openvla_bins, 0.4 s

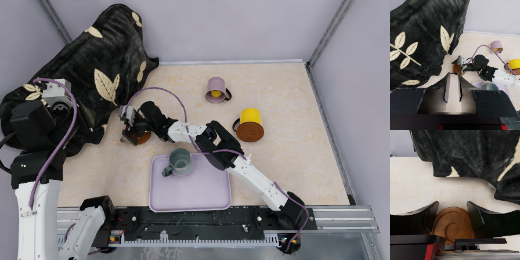R -304 5 961, -96 7 26, 6 -88 46, 79. L -320 -50 676, 6 -63 78, 99 -4 -11, 20. Camera 855, -2 -49 -87

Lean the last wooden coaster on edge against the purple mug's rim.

160 134 126 129 127 126 234 128 128 128 128 128 128 58
